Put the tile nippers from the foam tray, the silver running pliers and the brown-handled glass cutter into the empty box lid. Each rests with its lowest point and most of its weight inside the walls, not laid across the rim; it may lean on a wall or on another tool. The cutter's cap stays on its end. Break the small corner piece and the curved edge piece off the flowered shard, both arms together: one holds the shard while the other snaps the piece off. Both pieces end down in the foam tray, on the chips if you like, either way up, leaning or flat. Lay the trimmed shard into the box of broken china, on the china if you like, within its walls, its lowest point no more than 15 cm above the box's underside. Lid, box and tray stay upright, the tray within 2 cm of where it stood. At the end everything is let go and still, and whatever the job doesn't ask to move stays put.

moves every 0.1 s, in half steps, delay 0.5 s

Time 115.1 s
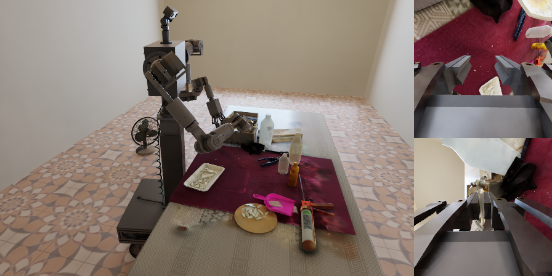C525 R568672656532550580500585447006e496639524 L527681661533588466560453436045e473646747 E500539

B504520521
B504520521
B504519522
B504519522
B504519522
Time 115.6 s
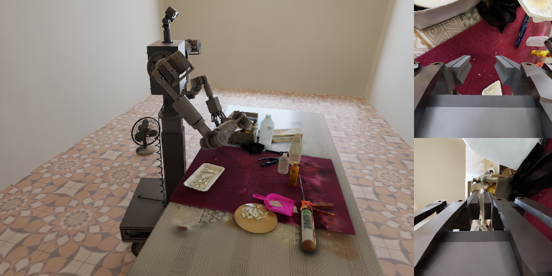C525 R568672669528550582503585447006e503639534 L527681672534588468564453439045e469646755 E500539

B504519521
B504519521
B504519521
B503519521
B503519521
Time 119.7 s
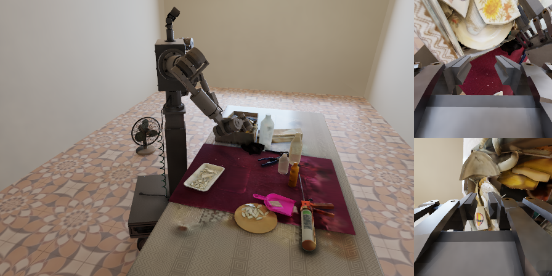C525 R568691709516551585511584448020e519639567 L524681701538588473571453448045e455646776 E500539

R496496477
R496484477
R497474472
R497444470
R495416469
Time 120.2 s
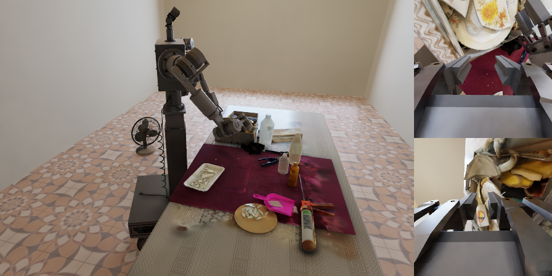C525 R566688704516550585511585449020e518640562 L524681701538588473571453448045e455646776 E500539

R499424476500500498540
R500444480500500498540
R499472490498500498540
R500494496498500500524
R500500500500500500512
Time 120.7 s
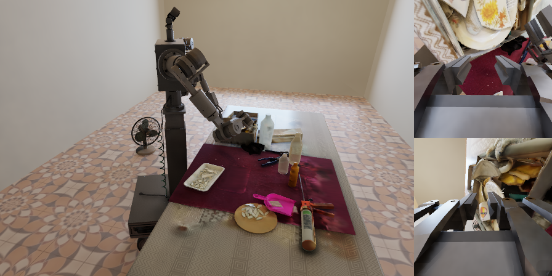C525 R565679698515550585510585449020e518639555 L524681701538588473571453448045e455646776 E500539

R500500500500500500505
hold
hold
hold
hold
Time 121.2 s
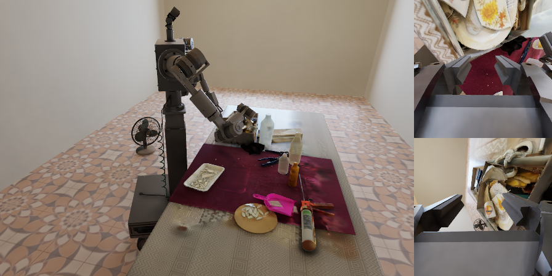C525 R565669695516550585511585448070e520638552 L524681701538588473571453448045e455646776 E500539

hold
hold
hold
hold
hold
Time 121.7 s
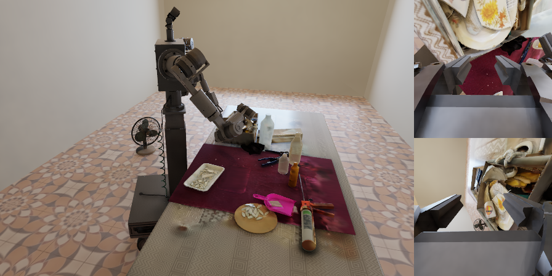C525 R565669695516550585511585448072e520638552 L524681701538588473571453448045e455646776 E500539

hold
hold
hold
hold
hold
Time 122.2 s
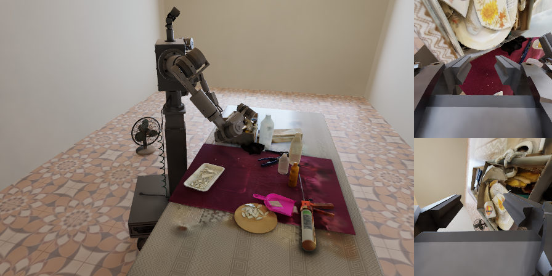C525 R565669695516550585511585448072e520638552 L524681701538588473571453448045e455646776 E500539

done
